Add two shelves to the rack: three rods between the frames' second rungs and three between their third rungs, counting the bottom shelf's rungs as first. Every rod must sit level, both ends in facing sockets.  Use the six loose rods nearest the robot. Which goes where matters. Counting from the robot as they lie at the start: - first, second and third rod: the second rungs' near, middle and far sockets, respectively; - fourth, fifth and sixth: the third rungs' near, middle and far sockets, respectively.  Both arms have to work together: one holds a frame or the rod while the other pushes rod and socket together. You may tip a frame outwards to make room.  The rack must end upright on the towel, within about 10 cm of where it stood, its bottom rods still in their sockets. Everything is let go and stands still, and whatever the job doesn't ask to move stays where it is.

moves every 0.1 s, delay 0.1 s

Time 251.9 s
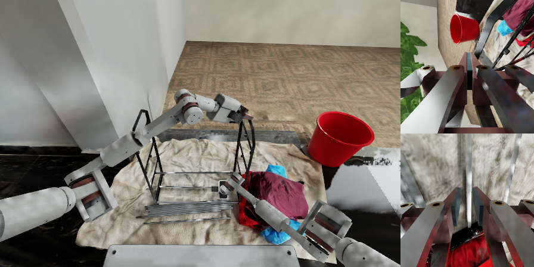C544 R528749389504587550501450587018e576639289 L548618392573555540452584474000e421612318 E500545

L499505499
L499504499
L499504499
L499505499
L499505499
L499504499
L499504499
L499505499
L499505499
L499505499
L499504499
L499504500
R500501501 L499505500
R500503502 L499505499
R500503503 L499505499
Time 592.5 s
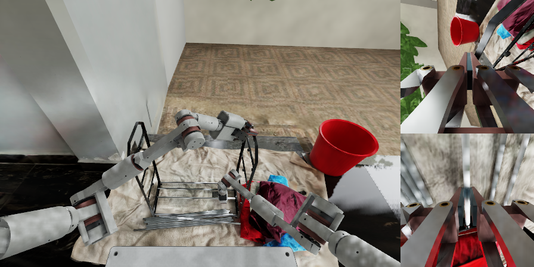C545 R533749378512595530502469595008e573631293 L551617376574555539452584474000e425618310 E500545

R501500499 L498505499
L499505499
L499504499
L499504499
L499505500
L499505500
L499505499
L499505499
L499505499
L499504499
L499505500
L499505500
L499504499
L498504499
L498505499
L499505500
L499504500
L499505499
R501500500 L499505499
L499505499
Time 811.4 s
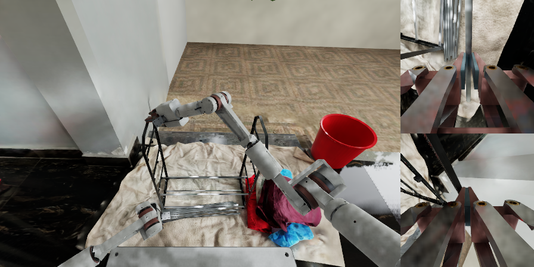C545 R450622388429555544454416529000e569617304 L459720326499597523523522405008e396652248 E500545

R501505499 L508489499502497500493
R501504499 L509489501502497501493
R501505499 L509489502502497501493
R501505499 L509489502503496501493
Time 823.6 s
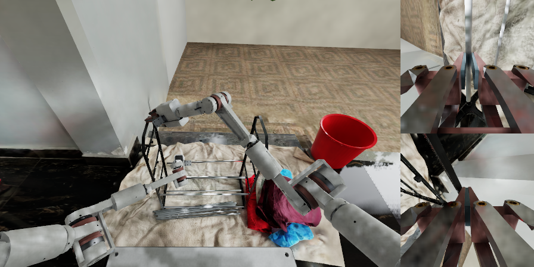C545 R450622388429554544454416529000e569617304 L476719407498579561504561421008e422632293 E500545

R501505499
R501505499
R501505500
R501505499
R501504499
R501505499
R501505499
R502505499
R502505499
R501505499
R501505499 L499500500
R501505499 L497501500
R501505500 L497501499
R501505500 L497501499
R501505499
R502505499
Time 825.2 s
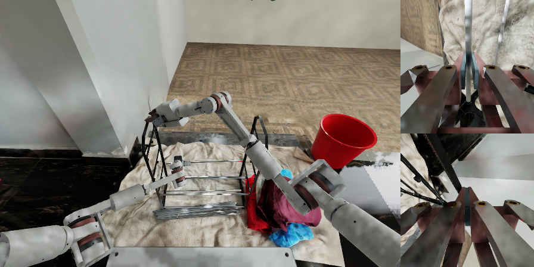C545 R450622388429555544454416529000e569617304 L475719406498579561504561421008e421633293 E500545

R501504499
R501505499
R501505499
R502505499
R502505499
R501505499
R501505499
R501505499
R501504499
R501505499
R501505499
R502505499 L499500500
R501505499 L498500500
R501505499 L497500500
R501505499 L497500500
R501505499 L498500500
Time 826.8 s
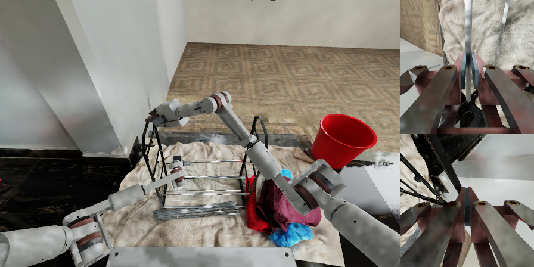C545 R450622388429555544454416529000e569617304 L474719407498579561504561421008e420633293 E500545

R501505499
R501505499
R501505499
R501505499
R501505499
R502505500
R502505499
R501505499
R501505499
R501505499
R501505499
R501505499
R502505500 L500500499
R502505499
R501505499 L499501499
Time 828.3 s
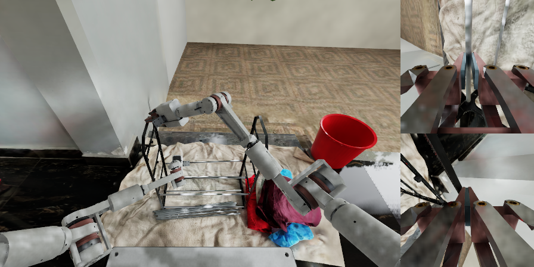C545 R450622388429554544454416529000e569617304 L474719406498579561504561421008e420633292 E500545

R501505500
R501505499 L498500500
R501505499 L498500500
R501504499
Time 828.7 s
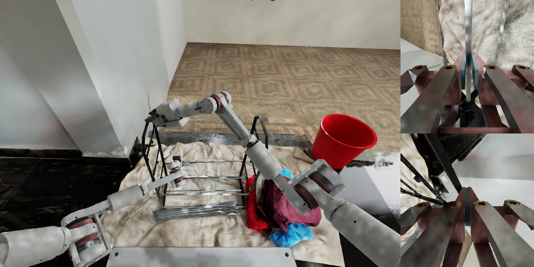C545 R450622388429555544454416529000e569617304 L473719406498579561504561421008e419633292 E500545

R501505499
R501505499
R502505499
R502505499
R501505499
R501505499
R501505499
R501505499
R501505499
R501505499
R502505499
R502505499
R501505499
R501505499 L500501501
R501505499
R501505500 L500500501
R501505499
R501505499
R501505499
R502505499
R502505499
R501505499
R501505499
R501505499
R501504499
R501505499
R501505500
R501505499
R501505499
R501505499 L500500501
R502505499
R502505499 L500500501
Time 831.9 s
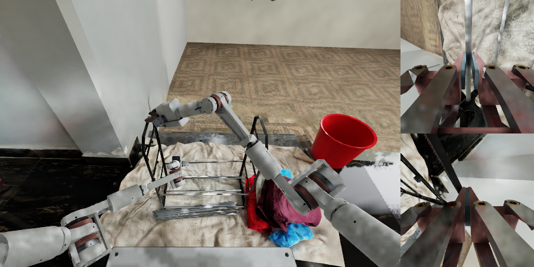C545 R450622388429555544454416529000e569617304 L473719406498579561504561421008e419633292 E500545

R501505499 L500500502
R501505499
R501505499
R501505499
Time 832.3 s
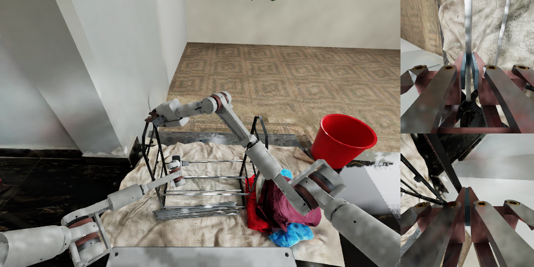C545 R450622388429555544454416529000e569617304 L473719407498579561504561421008e419633293 E500545

R501505499
R501505499
R501504499
R502505499
R502505499
R501505499
R501505499
R501505500
R501505500
R501505499
R501505499 L499501500
R501505499
R501505499 L498500499
R502505499 L498500499
R502505499
R501505499
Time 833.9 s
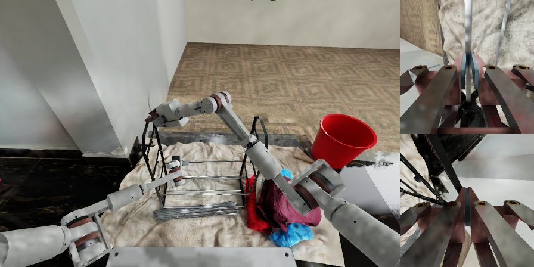C545 R450622388429554544454416529000e569617304 L473719407498579561504561421008e419633293 E500545

R501505499
R501505499
R501505499
R501505499
R502505500
R501504499
R501505499
R501505499
R501505499
R502505500
R502505499
R501505499 L500501500
R501505499
R501505499 L499501499
R501505499
R501504499
R501505499
R501505499
R501504500
R502505500
R502505499
R501505499
R501505499
R501505499
R501505499
R501505499
R501505499
R501505499
R501505499
R501505499 L500500499
R502505499
R502505499 L499499500
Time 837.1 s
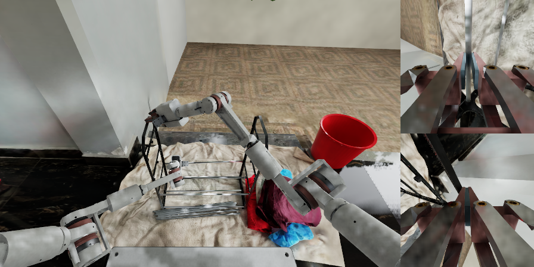C545 R450622388429555544454416529000e569617304 L473720407498579561503561421008e419633292 E500545

R501505499
R501505499
R501505499
R501505499
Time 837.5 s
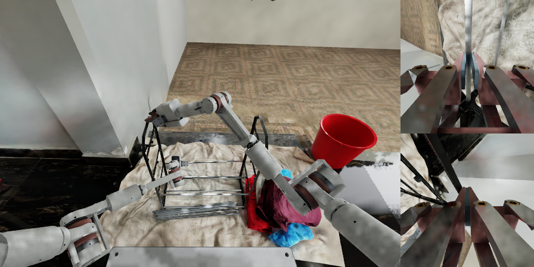C545 R450622388429555544454416529000e569617304 L472720407498579561503561421008e418633292 E500545

R501505499
R501505499
R501505499
R501505499
R501505499
R502505500
R502504500
R501505499
R501505499
R501505499 L499501500
R501505499 L498501500
R501505499 L498500500
R502505499 L498500499
R501505499
R501505500
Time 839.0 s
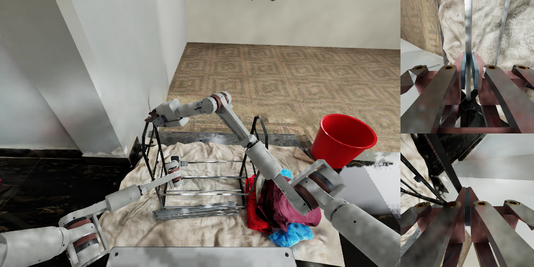C545 R450622388429555544454416529000e569617304 L472719407498579561503561421008e418633292 E500545

R501505499
R501505499
R501505499
R502505499
R502505499
R501505499
R501504499
R501504499
R501505499
R501505499
R501505499
R502505500 L499500501
R501505499 L498500501
R501505499 L497500500
R502505499 L497501500
R501505499
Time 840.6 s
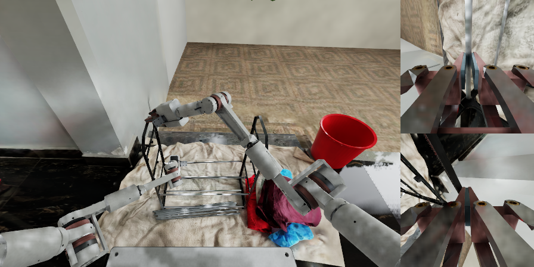C545 R450622388429555544454416529000e569617304 L471719407498579561503561421008e417633292 E500545

R501505499
R501505499
R501505499
R502505499
R501505500
R501505500
R501505499
R501505499
R501504499
R502505499
R501505499
R501505499
R500501500
R499498501
R498496501
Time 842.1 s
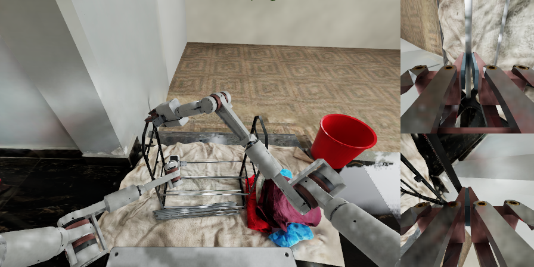C545 R449622388429555544453417529000e569616304 L470719407498579561503561421008e417634292 E500545

R497494502
R498491501
R500488500
R501486500
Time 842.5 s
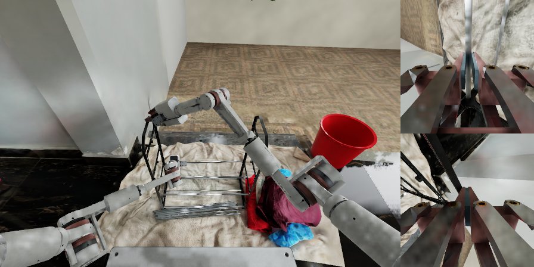C545 R450622389431558543451418531000e568614306 L470719407498579561503561421008e417634292 E500545

R500488501
R505491499500500500520
R510492497500500500520
R511492497500501500517
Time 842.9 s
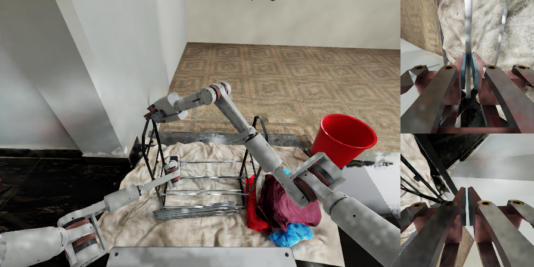C545 R451617388431557543451418530017e569613307 L470719407498579561503561421008e417634292 E500545

R511492497
R511492497
R506496498e501505496
R502499500e498504496
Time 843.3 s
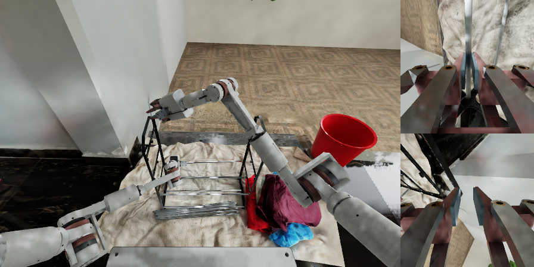C545 R456614387431557544451418531019e571614307 L470719407498579561503561421008e417634292 E500545

hold
hold
hold
R501504501e502502499
R506515505498504499500e504504499
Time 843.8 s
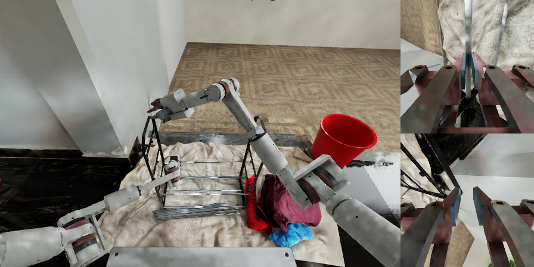C545 R455614387431557544451418531019e571615306 L470719407498579561503561421008e417634292 E500545

R513531509495508497500e506505498
R520546513494511496500e509508497
R528558516493515495500e512510496
R536568517492518493500e513511495
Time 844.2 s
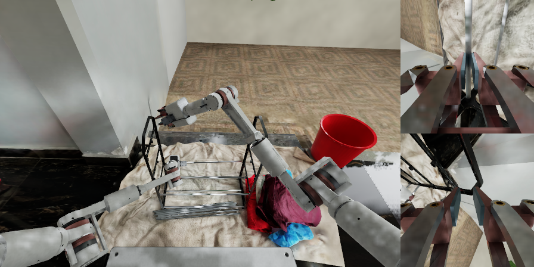C545 R463632392442565549454424546019e574617305 L470719407498579561503561421008e417634292 E500545

R544573517492520493500e515512494
R550576516493521493500e517513493
R557578514495522493500e518513493
R562576512496522493500e519514492
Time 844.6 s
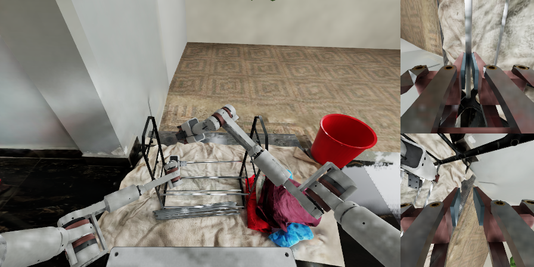C545 R484663399466575557466433567019e581622302 L470719407498579561503561421008e417634292 E500545

R566573509498522493500e519513491
R566567506500521494500e519512491
R565561504501519494500e518511491
R563553502502517494500e516510492
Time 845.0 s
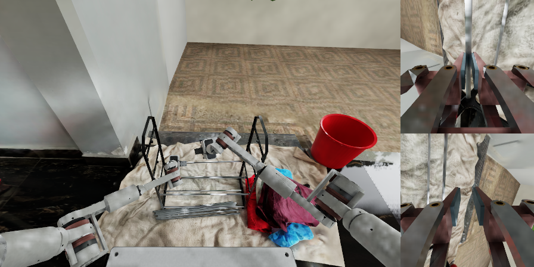C545 R512692403492577563484436575019e588628299 L470719407498579561503561421008e417634292 E500545

R557546500503514495500e515509492
R550538499503512496500e514508493
R542529498503509497500e511506494
R530520498502506497500e508505495
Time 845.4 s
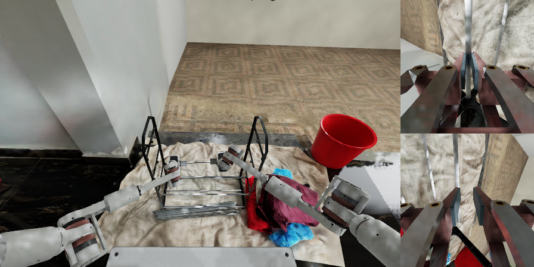C545 R533708403508574567495433574019e593631296 L470719407498579561503561421008e417634292 E500545

R518512499501504498500e504502497
R506504500e502501499
hold
hold
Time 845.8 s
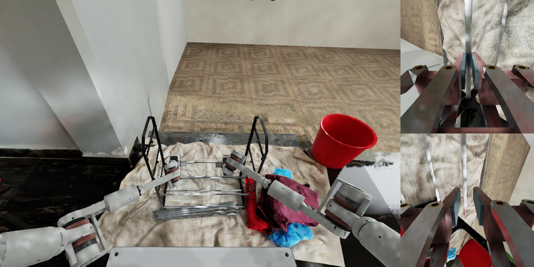C545 R538711403512573567496433574019e595632295 L470719407498579561503561421008e417634292 E500545

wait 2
R501504502
R501507505
R502507505
R501506505e489509488
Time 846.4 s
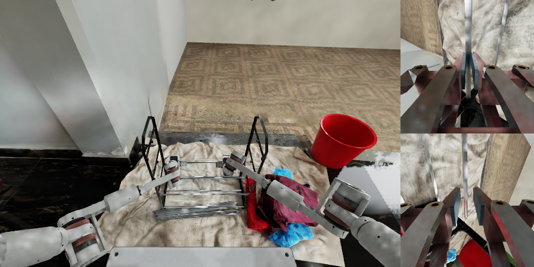C545 R538713404512573567496433574019e593632294 L470719407498579561503561421008e417634292 E500545

R501506504e487511485
R500509500
R501505502
R500503503
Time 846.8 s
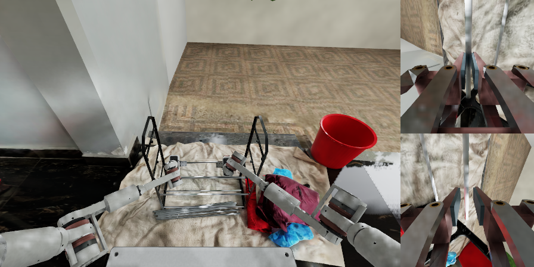C545 R539716406512573567496433574019e589634292 L470719407498579561503561421008e417634292 E500545

R500504503e493504494
R500503502e493504493
R500505500
R501504502
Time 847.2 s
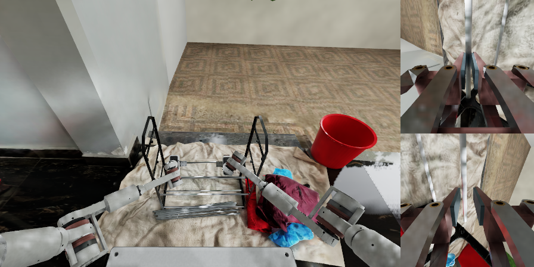C545 R539717407512573567496433574019e587634291 L470719407498579561503561421008e417634292 E500545

R501503502
R500503502
R500503502
R501503502
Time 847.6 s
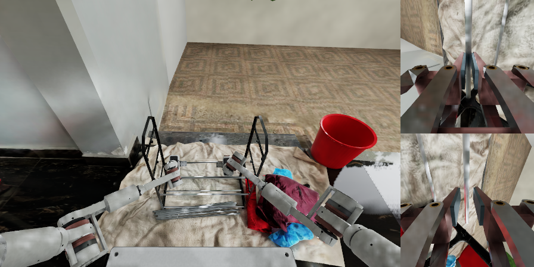C545 R539718408512573567496433574019e586634291 L470719407498579561503561421008e417634292 E500545

R501503502
R501503503
R500503503
R500503502
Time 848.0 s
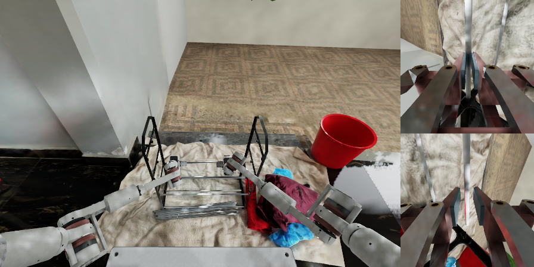C545 R540720409512573567496433574019e586633292 L470719407498579561503561421008e417634292 E500545

hold
hold
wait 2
R500501501
R501502502
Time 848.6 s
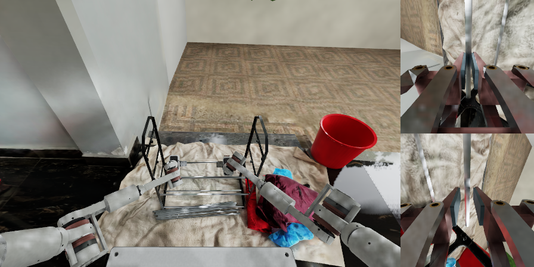C545 R540720409512573567496433574019e585633292 L470719407498579561503561421008e417634292 E500545

R500503503
R500503503
R500503503
R500503503
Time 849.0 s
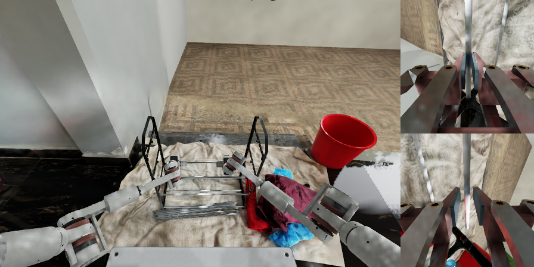C545 R540721410512573567496433574019e584632293 L470719407498579561503561421008e417634292 E500545

R500503502
R500502502
hold
hold
